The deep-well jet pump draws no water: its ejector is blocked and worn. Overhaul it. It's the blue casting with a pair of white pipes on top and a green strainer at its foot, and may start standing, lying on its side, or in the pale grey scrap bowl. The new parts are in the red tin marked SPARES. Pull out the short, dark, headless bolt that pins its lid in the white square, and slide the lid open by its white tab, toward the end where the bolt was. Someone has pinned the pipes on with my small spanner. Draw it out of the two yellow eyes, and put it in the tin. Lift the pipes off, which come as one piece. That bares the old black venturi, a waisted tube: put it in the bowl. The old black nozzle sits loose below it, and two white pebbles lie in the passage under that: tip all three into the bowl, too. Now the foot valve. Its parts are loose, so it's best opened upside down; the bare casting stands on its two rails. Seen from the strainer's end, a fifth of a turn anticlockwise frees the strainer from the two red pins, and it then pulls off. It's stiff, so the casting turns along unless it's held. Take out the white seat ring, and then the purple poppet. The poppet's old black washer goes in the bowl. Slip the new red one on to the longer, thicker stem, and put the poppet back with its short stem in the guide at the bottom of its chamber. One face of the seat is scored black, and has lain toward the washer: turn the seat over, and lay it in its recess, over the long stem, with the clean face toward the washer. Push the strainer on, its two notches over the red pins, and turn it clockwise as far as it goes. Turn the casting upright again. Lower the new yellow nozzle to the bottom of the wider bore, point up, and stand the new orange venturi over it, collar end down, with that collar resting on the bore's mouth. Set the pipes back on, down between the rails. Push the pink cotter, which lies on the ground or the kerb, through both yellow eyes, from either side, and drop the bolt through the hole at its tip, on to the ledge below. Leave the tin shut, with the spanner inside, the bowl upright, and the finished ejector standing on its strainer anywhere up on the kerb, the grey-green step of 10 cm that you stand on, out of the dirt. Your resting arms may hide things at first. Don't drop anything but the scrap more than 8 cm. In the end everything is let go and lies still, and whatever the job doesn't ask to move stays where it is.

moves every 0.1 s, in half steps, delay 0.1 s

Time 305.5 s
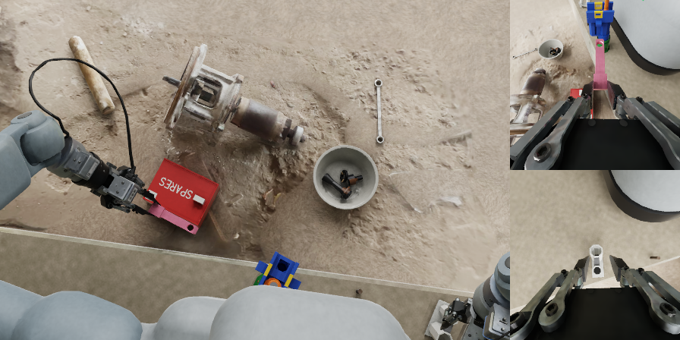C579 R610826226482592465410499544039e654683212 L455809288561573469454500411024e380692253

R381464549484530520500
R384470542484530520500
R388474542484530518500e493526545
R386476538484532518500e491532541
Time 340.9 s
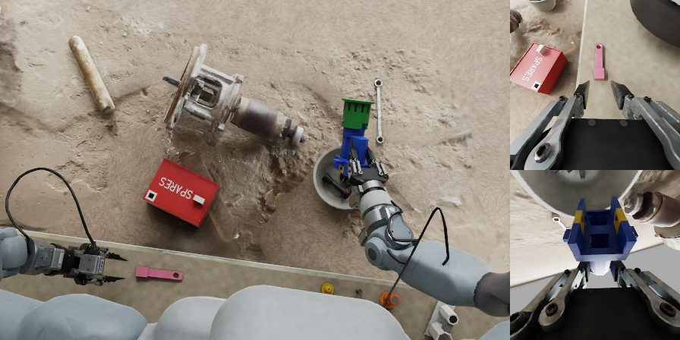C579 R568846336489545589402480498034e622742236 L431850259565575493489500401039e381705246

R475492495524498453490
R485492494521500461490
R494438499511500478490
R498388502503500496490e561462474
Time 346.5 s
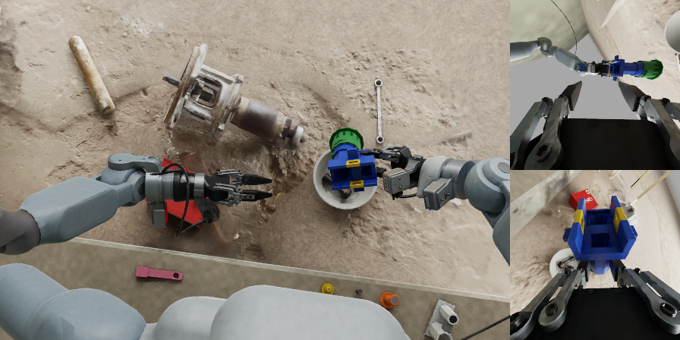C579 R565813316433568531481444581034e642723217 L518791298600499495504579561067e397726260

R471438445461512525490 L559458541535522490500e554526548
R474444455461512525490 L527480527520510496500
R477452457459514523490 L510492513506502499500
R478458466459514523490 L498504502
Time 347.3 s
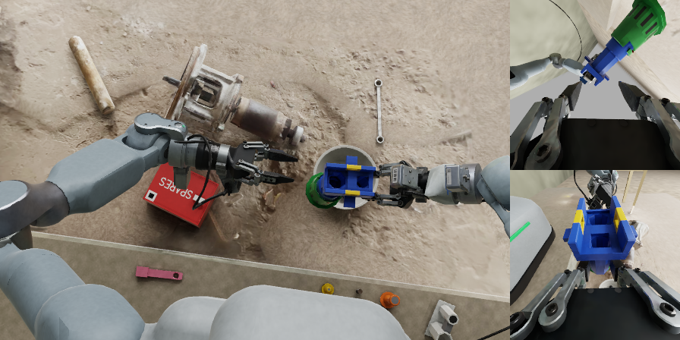C579 R555795299416553508510500600034e645718216 L528784304598495481517565574067e406730268

R483488492457516523490
R483492494459516523490
R483494494459514525490
R483496492457514525490
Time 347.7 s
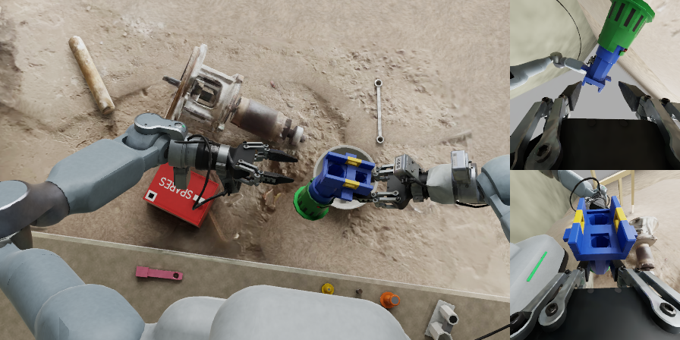C579 R552792298409540503518532593034e643722217 L528784304598496481517565574067e406730268

R483496492457516525490
R485496492460514523490
R487496492464512520490
R491496495481506512490
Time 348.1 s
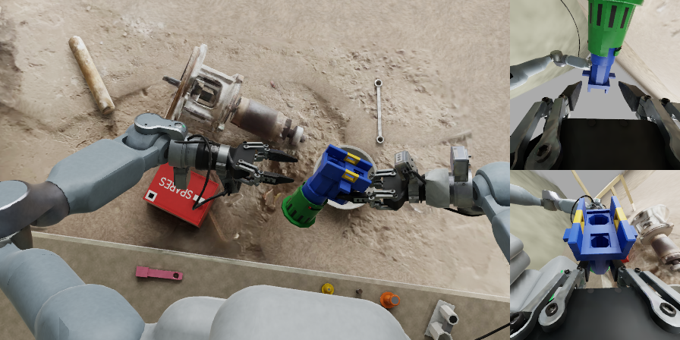C579 R548791296404526503519560578034e640727218 L528784304598496481517565574067e406731268

R498498496495502505490
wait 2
R498496498
R498496498
hold
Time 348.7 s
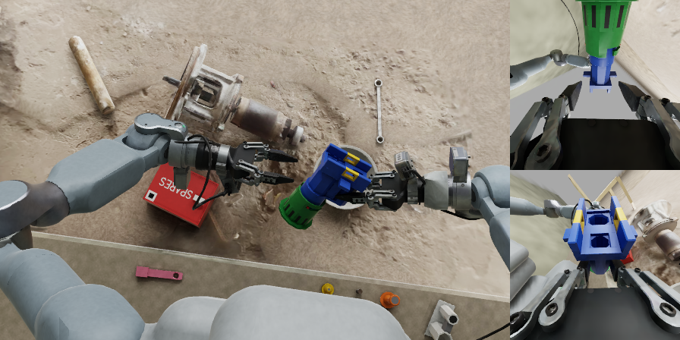C579 R548791296403524503519565574034e639728218 L528784304598496481517565574067e406731268

hold
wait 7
L526500495502502500500
L551500490
L571496485
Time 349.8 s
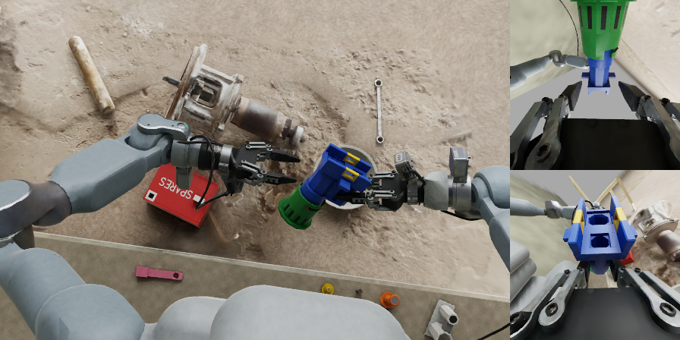C579 R548791296403523504518565574034e639728218 L531785304598496481517565574067e407731269

L572494483500504500500
L557494485
L539492489
L517498494
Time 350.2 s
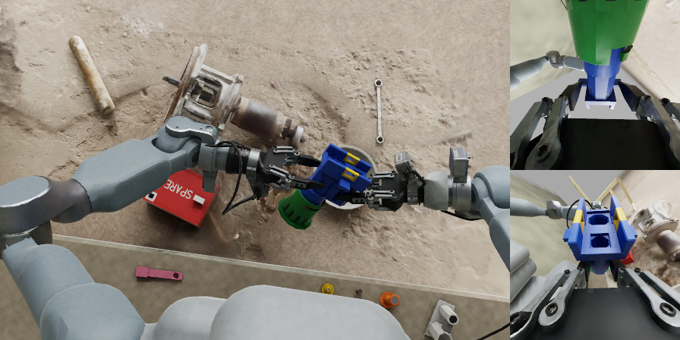C579 R548791296403523503518565574034e639728218 L543784302598496480518565574067e413735271

L510498497
L504500500
hold
L500500500500500500460
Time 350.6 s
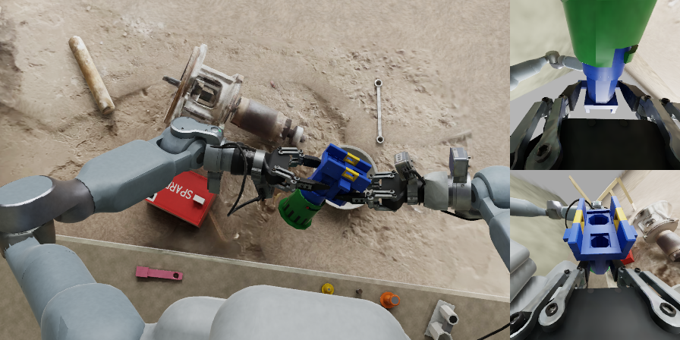C579 R548791296403523503518565574034e639728218 L545784301598496479518565574067e414735271

L500500500500500500460
L500500500500500500460
L500498498500500500460
L500498498500500500460
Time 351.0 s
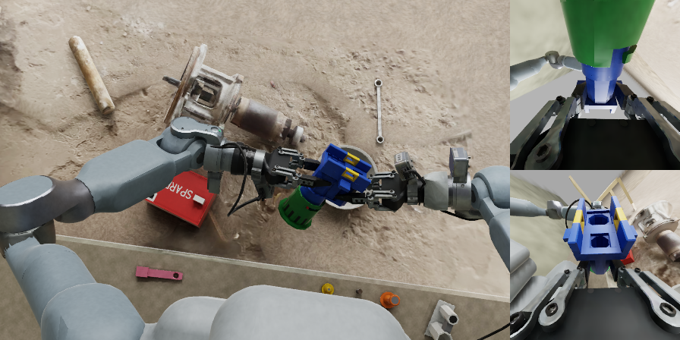C579 R548791296403523503518565574034e639728218 L545784301598496479518565574044e414735271

L500498498500500500460
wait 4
R500502500500500500522
R500502500500500500522
R500502500500500500520
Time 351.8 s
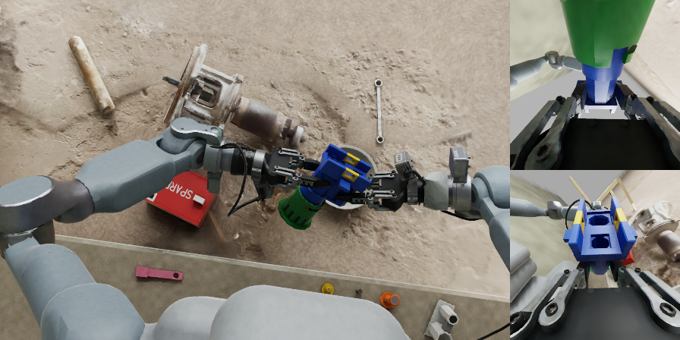C579 R547790296403522503518565574041e639728218 L545785301598497479518565574044e413735271

R502506500500500498507 L500494504
R502506500 L501494506
R502506500 L500494504
R502506500 L500496504
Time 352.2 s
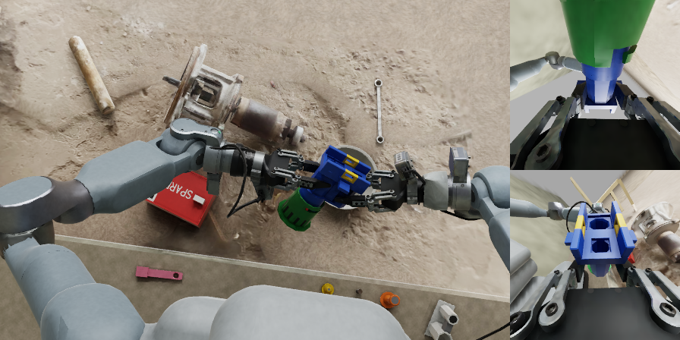C579 R547790296403522503517565574054e639728218 L545785300598497479518565574044e413735271

R502506500 L500496504
R526500499 L470508506
R548492498 L442520507500498502490
R569488502 L466566516494490513490
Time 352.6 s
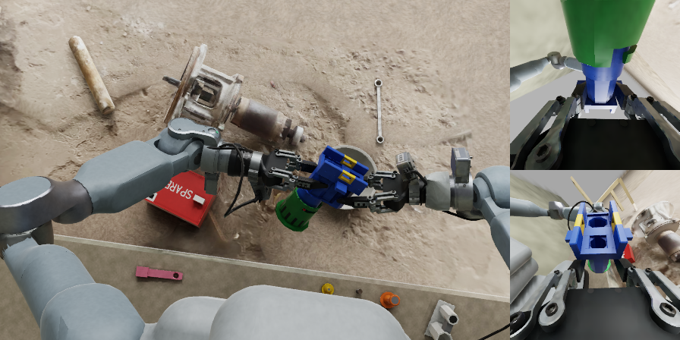C579 R550790295403522503517565574054e640727218 L542785300598496479519565574044e413735271

R573486503 L508596517488484520490
R593506505498504484500 L537606508486484520490
R612526508496504470500 L535608508487484522490
R620542509497504456500 L534610514487484522490
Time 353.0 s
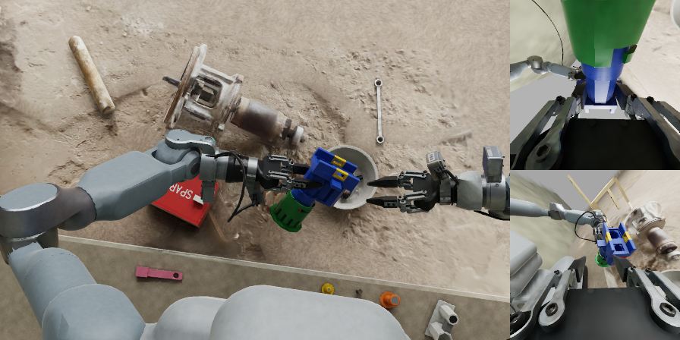C579 R566790295404529503522564573054e643721216 L543803304599508489502571570044e415739269

R616552512496506450500 L534608512487484522490
R614554510496506448500 L535608510487484522490
R610554509494506448500 L533608510487484522490
R610552509494504448500 L536608512487484522490
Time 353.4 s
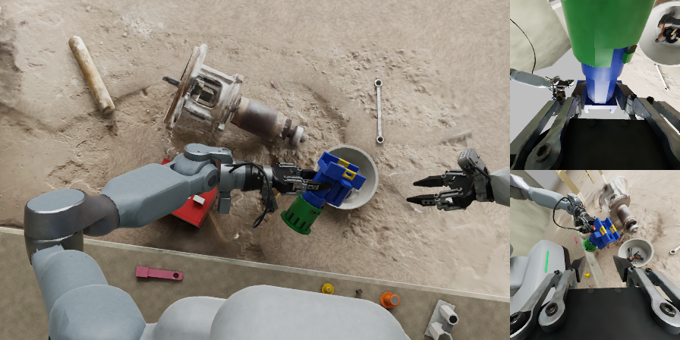C579 R590801298421561505547554569054e648712215 L550825307597523500482576562044e425745268

R610552509494504448500 L534610512487484522490
R590542509497504458500 L529598510486486520490
R573534505498504466500 L525588509488486518490
R538518501498502482500 L513550506495492511490
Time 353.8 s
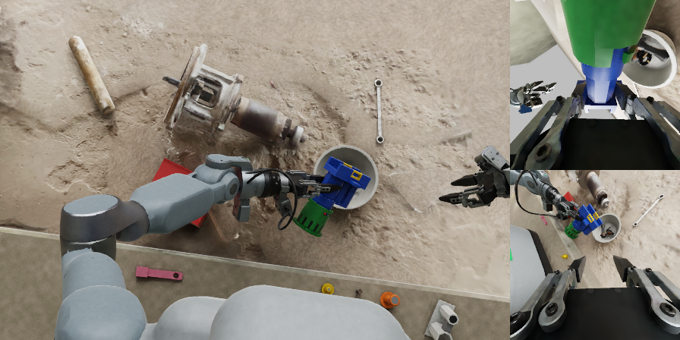C579 R611811300446584505565538566054e649707215 L557845309593537507465578552044e436751267

R510504499e503490506 L504518501
L499502504
R502502498
hold
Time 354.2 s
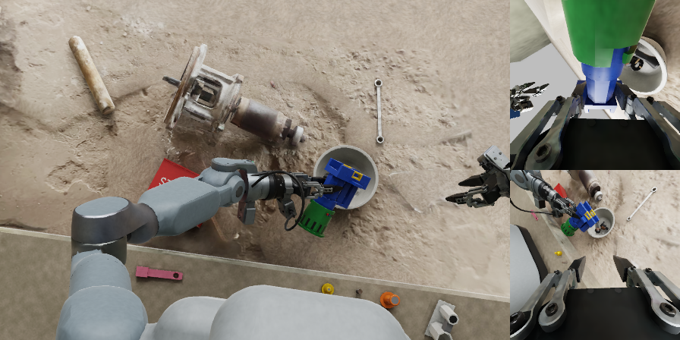C579 R614812300450587505567535565054e650706216 L558850310591540509461578550044e440753267

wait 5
L497502504505512511490
L491504507513522523490
L490498517524528533490
L492500515531532541490
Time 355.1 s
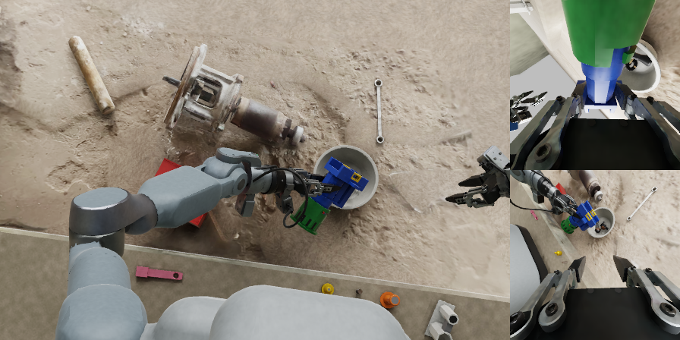C579 R614812300450587505567535565054e650706216 L556851311586551503457569559044e439749271

L499494508537528542490
L503492506543522541490
L503492496547520539490
L507492491547520535490
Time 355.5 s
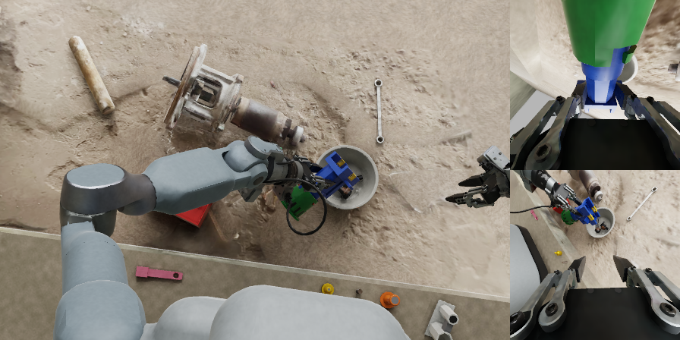C579 R614812300450587505567535565054e650706216 L554853315566575508452533581044e437743280

L507492493542518527490
L507494493535516522490
L503444494518508512490
L501390494504502503490
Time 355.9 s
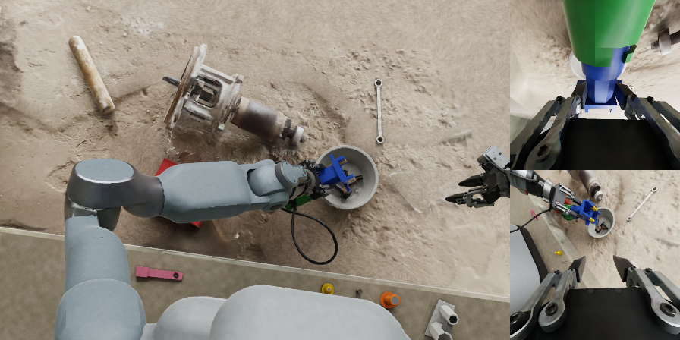C579 R614812300450587505567535565054e650706216 L554852315553582523458502591044e439741282

L507462507
L513566508503502496490
L491536493
L475440495
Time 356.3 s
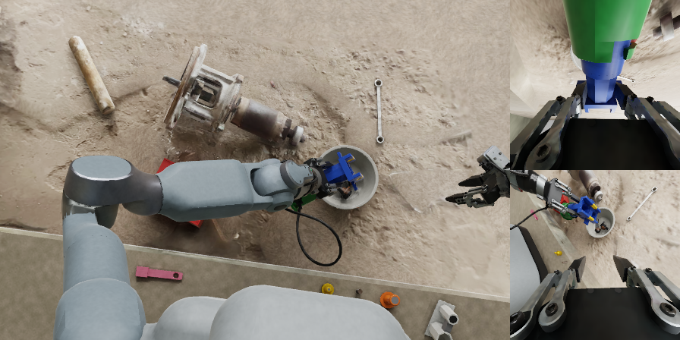C579 R614812300450587505567535565054e650706216 L555848314553582523460500592044e439740283

L503466512
L521560507503500494490
L489592493513504508490
L472552499528508519490
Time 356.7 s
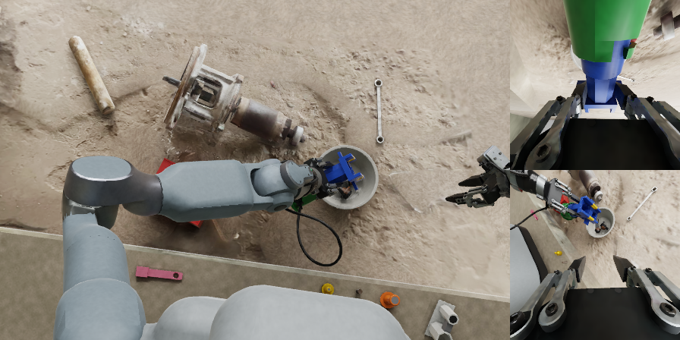C579 R614812300450587505567535565054e650706216 L556849315553581525460498592044e439741283

L493506511545514519490
L506500499551520520490
L501508492555520518490
L495514495556520515490
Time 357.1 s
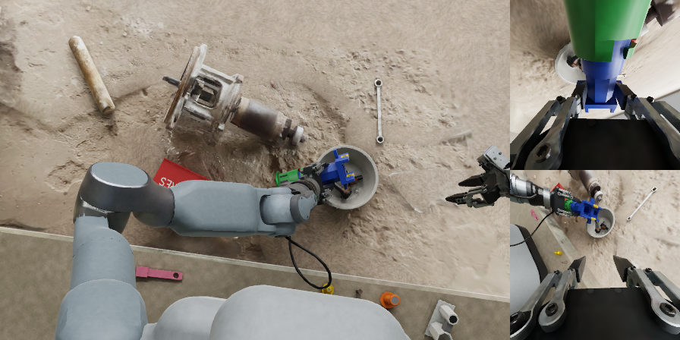C579 R614812300450587505567535565054e650706216 L554852317546576546472463589044e444744281

L492516499558520513490
L492514503558520509490
L490512499532510512490
L488510497506500519490e526490517
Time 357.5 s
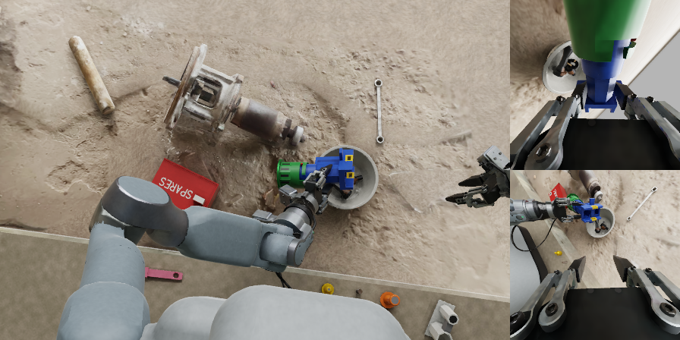C579 R614812300450587505567535565054e650706216 L554853318548558566487431571044e451748277

L502492498476488517490e519474538
L516478496457480513490
L518470502450472506490
L515474504450470504490
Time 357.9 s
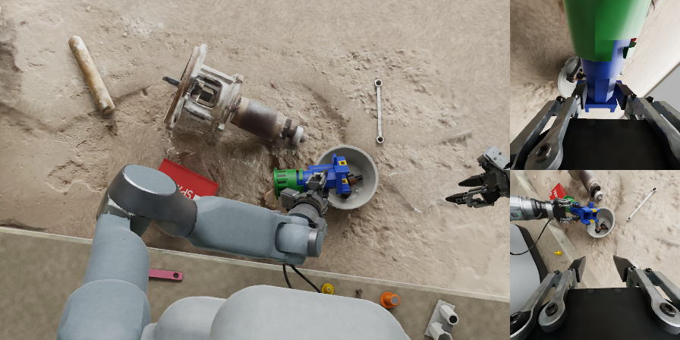C579 R614812300450587505567535565054e650706216 L552855315532577555487446583044e454745282

L515480504452466500490e524476529
L515484504455462497490e529478527
L511488507461458497490
L507494505463452496490
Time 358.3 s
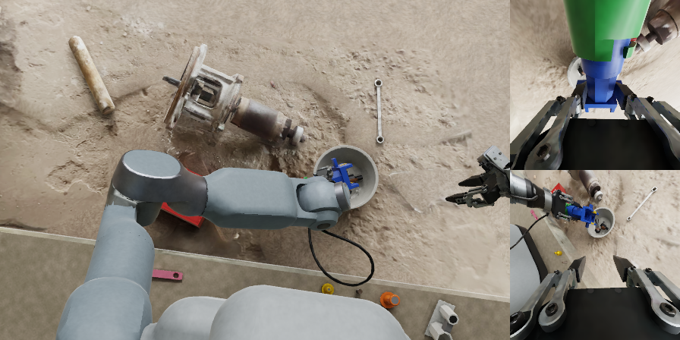C579 R614812300450587505567535565054e650706216 L555852312522593530464479591044e458741286

L506498501463448492490e516504498
L508498499464450488490e510500501
L503496508473458491490
L501496508477464493490
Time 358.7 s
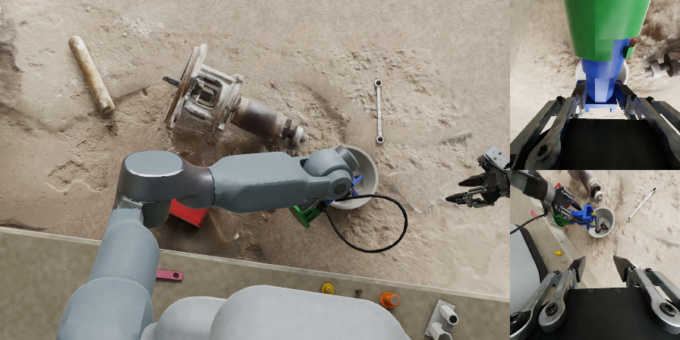C579 R614812300450587505567535565054e650706216 L558851311521597511435505576044e460742286

L498446502487480496490e480478521
L496394500496494499490e465454543
L503468512
L509576505
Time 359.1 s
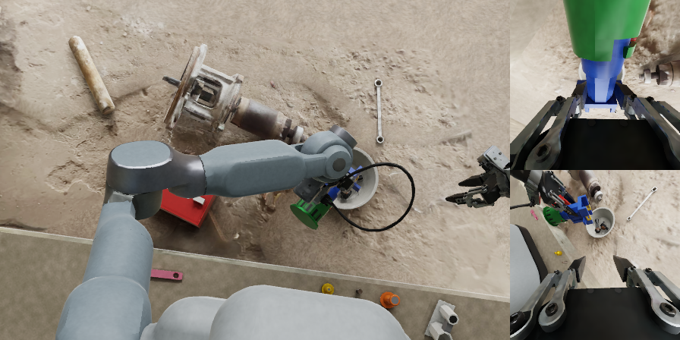C579 R614812300450587505567535565054e650706216 L557841311521598505425513565044e457739289

L485538490
L473436495499498506490e474454537
L505468511e499458538
L511570511506504499490
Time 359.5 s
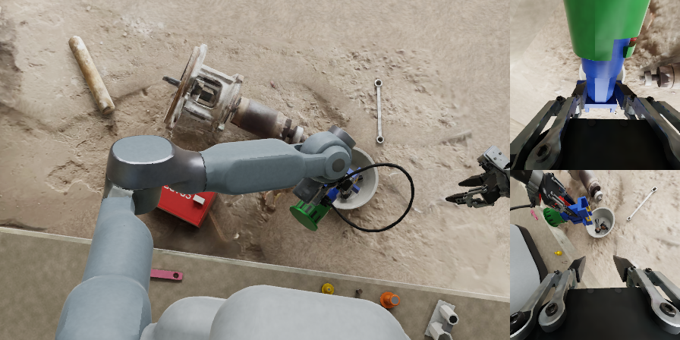C579 R614812300450587505567535565054e650706216 L558840311523597505426514566044e457737291

L483594490492486501490
L481540492481470494490
L503496506476456483490e473502497
L510492503471448479490e469504494
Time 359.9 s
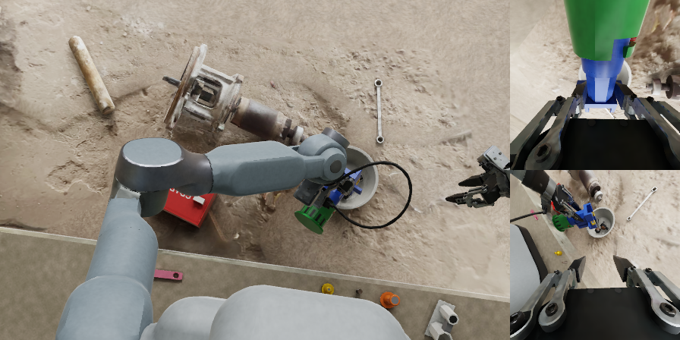C579 R614812300450587505567535565054e650706216 L559850310526597502421520558044e460738290

L504498501470446484490
L504498501468444484490
L508498501468446482490
L506500503465448480490
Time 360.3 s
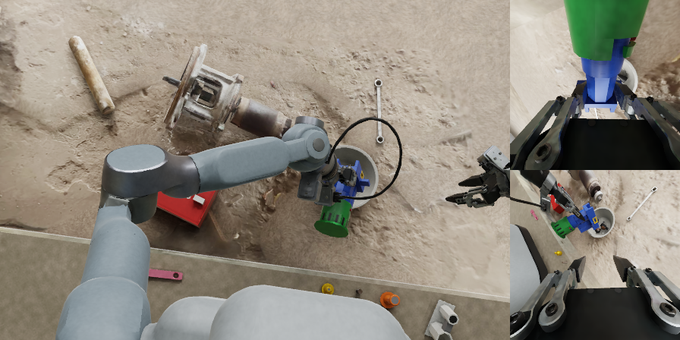C579 R614812300450587505567535565054e650706216 L562848310540591494411541519044e455740287

L503502506463450476490
L501504508465450474490
L497510508466448472490
L499512504466448472490
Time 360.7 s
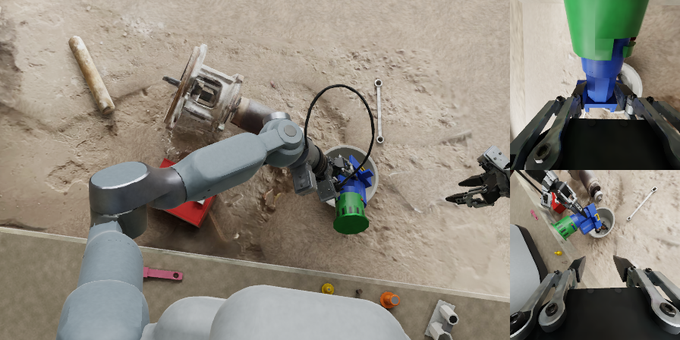C579 R614812300450587505567535565054e650706216 L565846311561578490423556470044e449747279

L498512502467448478490
L503510506470446482490
L513502506471454508490
L521496504468464534490
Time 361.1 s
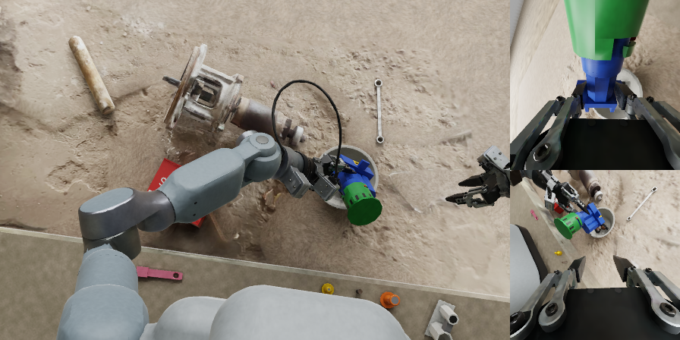C579 R614812300450587505567535565054e650706216 L565849313572570500448553432044e446752270

L544474513466464532490
L549472522465460524490
L521494526462454519490
L507506527461450513490e550496512
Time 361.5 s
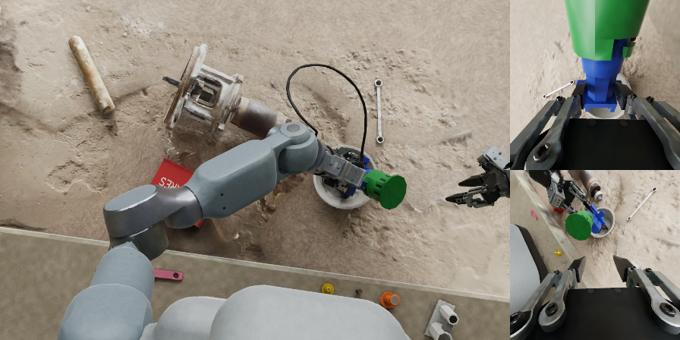C579 R614812300450587505567535565054e650706216 L570847315556583498460525412044e456753271

L501506528460448505490e533498504
L499504528462448499490
L491502529462446488490
L487502522464446482490
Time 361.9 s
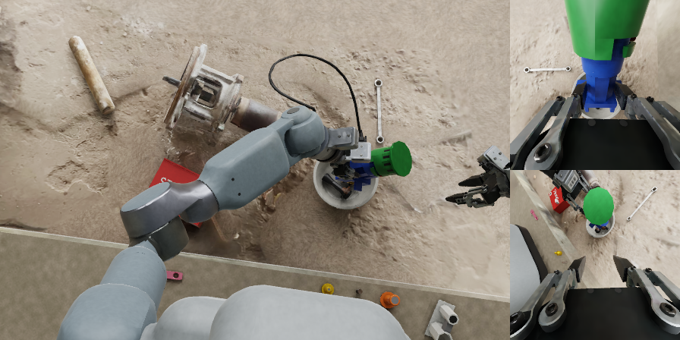C579 R614812300450587505567535565054e650706216 L571848322555583495499494400044e464753271

L487506510479468491490
L492504501494490497490e492500499
L503498496e495496507
hold
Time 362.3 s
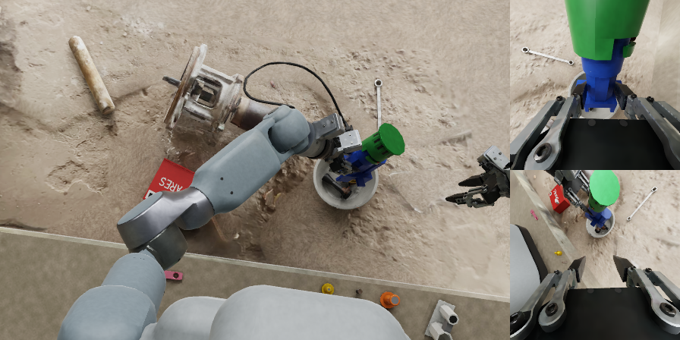C579 R614812300450587505567535565054e650706216 L570848324561579496518481404044e463756268

hold
L502496498
L502496498
L493500505488484483490
L483502512474468467490
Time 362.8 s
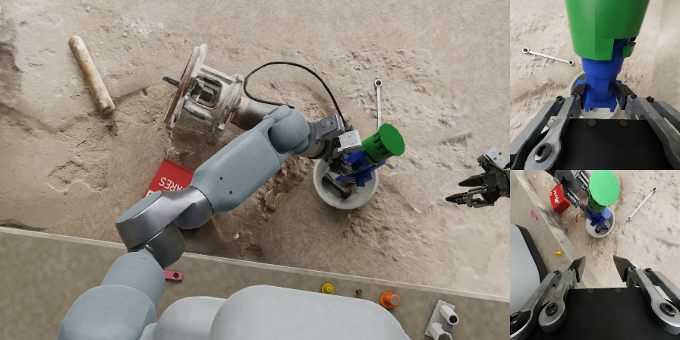C579 R614812300450587505567535565054e650706216 L570848324563577496519480404044e462756267

L469518508484476466490
L468526498502492468490
L485520478528508478490e465510478
L490522471545514492490e452510472
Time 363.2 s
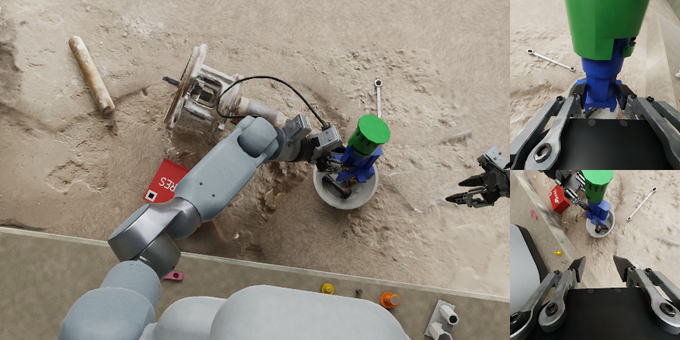C579 R614812300450587505567535565054e650706216 L567848326579561500523469408044e460758263

L495518462543502493490
L502512464532488484490
L497456472515490488490
L494398485
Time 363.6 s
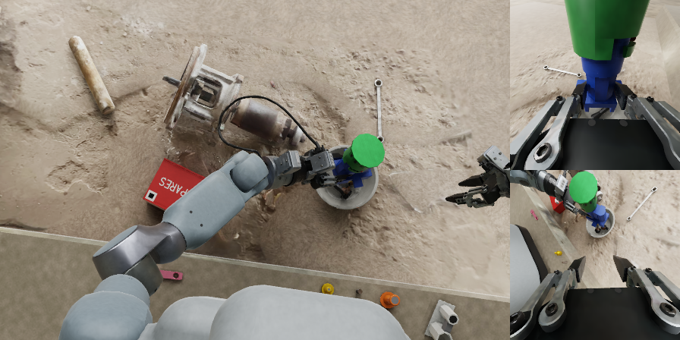C579 R614812300450587505567535565054e650706216 L565852321583553518524496403044e452761253

L511450509505500493490
L521552506505502493490
L498538486
L480444488495500507490
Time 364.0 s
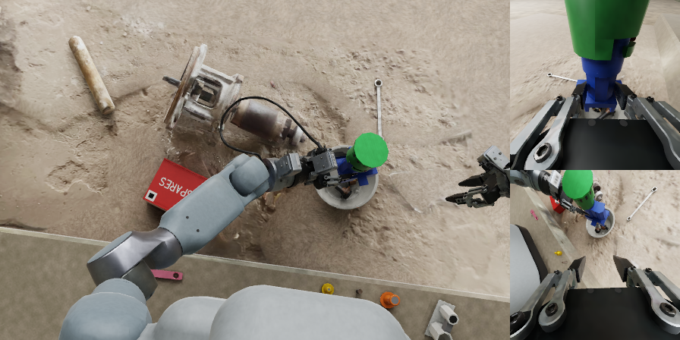C579 R614812300450587505567535565054e650706216 L566848321584551520524497403044e450762251

L505460505e476494505
L525550503505502491490e550500526
L498536486
L478446487495500507490
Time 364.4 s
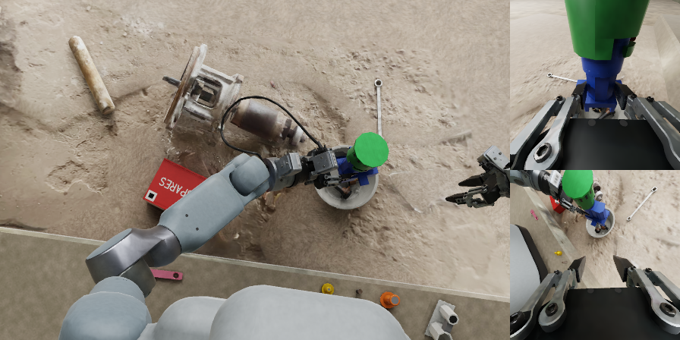C579 R614812300450587505567535565054e650706216 L566848321584551520524497403044e449761252

L503462506
L525550503505502491490
L500590486
L478556489495500507490
